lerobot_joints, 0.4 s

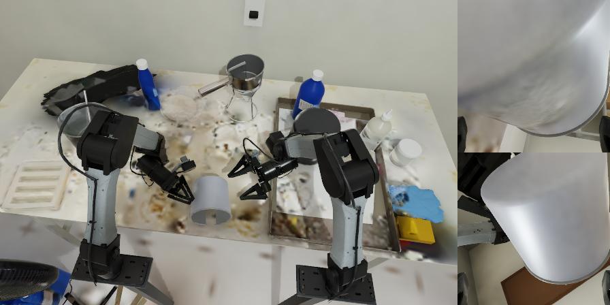R joints 26 122 70 -46 -74 20, 252 -28 115, -41 87 -27, -32 -42 -85, 96. L joints -7 130 67 -73 61 58, 215 124 73, -49 -81 -34, -30 -21 93, 97. Camera -146 -8 888, 56 2 -83, 6 -100 2
{"right_j1.pos": 25.6, "right_j2.pos": 122.3, "right_j3.pos": 70.3, "right_j4.pos": -45.8, "right_j5.pos": -74.0, "right_j6.pos": 20.1, "right_grip.pos": 98, "left_j1.pos": -7.3, "left_j2.pos": 129.6, "left_j3.pos": 67.1, "left_j4.pos": -73.2, "left_j5.pos": 61.4, "left_j6.pos": 57.8, "left_grip.pos": 99}

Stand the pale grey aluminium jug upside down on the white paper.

{"right_j1.pos": 28.4, "right_j2.pos": 126.6, "right_j3.pos": 68.5, "right_j4.pos": -35.2, "right_j5.pos": -75.6, "right_j6.pos": 26.2, "right_grip.pos": 100, "left_j1.pos": -7.3, "left_j2.pos": 129.6, "left_j3.pos": 67.1, "left_j4.pos": -73.2, "left_j5.pos": 61.4, "left_j6.pos": 57.8, "left_grip.pos": 100}
